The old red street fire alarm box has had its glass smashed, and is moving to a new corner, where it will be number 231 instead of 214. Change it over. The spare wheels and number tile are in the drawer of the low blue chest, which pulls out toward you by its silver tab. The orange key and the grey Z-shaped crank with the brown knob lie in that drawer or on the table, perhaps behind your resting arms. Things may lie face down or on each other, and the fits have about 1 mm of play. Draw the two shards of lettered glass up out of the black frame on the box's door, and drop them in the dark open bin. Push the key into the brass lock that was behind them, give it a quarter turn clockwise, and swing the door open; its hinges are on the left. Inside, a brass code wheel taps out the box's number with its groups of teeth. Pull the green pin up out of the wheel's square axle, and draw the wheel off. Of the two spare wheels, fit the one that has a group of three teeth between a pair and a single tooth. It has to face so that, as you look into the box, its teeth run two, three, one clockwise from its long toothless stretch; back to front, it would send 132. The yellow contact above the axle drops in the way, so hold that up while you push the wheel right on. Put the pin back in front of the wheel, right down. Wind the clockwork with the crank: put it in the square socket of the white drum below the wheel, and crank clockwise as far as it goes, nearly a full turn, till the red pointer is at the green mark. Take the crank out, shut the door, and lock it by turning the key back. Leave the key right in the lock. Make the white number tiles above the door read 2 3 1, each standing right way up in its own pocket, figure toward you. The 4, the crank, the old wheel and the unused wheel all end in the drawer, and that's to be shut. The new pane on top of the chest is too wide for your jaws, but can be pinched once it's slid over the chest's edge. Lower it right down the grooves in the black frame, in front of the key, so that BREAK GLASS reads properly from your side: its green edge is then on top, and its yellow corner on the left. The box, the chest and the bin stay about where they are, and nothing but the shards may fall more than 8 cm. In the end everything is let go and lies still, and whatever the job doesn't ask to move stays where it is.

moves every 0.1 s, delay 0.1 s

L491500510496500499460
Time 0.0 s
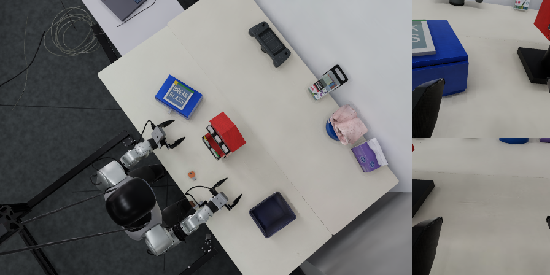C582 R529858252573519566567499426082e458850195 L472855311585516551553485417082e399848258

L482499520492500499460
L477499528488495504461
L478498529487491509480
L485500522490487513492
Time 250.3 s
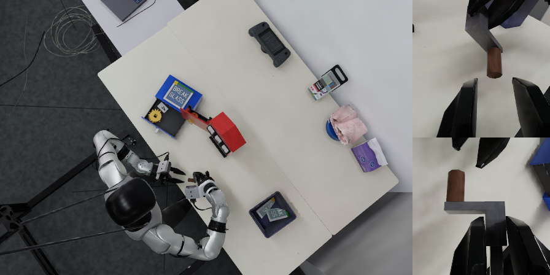C582 R489853263455574550487440579015e503822196 L477859259595517474480469407026e401833295

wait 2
L506498498499501499500
L512498498499502498500
L510500499
L509503501
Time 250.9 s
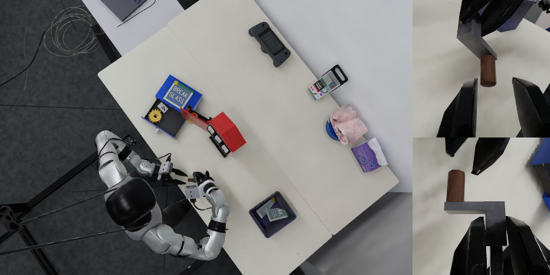C582 R489853263455574550487440579015e503822196 L480858257595515471477467408026e403834295

L509502500
L510502500
L506502502
L506502502
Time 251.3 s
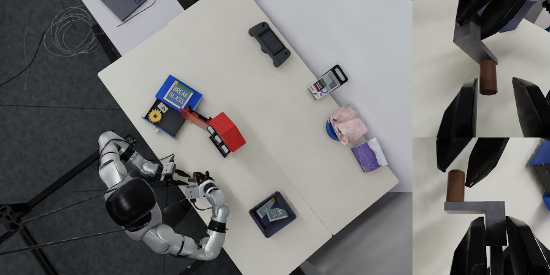C582 R489853263455574550487440579015e503822196 L483859256594515471477467408026e406836295

L508501501
L509501501
L508501501
L505501502
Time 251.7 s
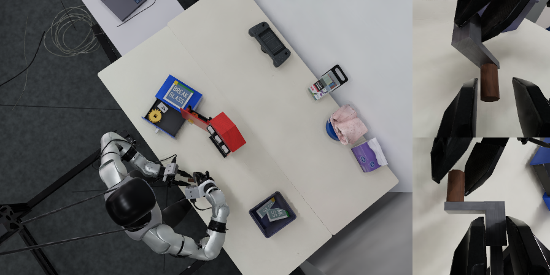C582 R489853263455574550487440579015e503822196 L485859256594516471477467408027e407837294

L503500503
L502499503
L502499503
L502499503
L502499503
L502499502
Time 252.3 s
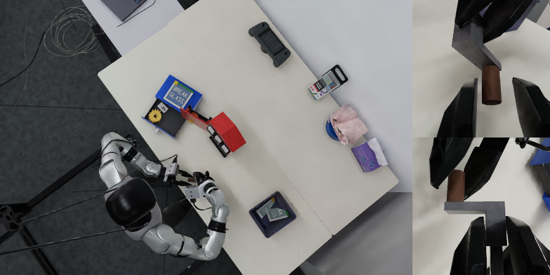C582 R489853263455574550487440579015e503822196 L486860256595516472478468408027e408837294

hold
hold
hold
hold
L500500500500500500473
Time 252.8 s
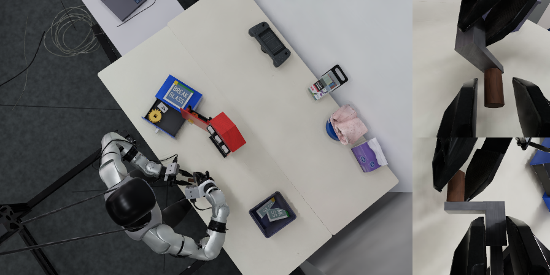C582 R489853263455574550487440579015e503822196 L486859257595516472478468408027e408837294

L500500500500500500473
L499499498499500500487
L499499498500500499487
L499499498500500499487
L499499498
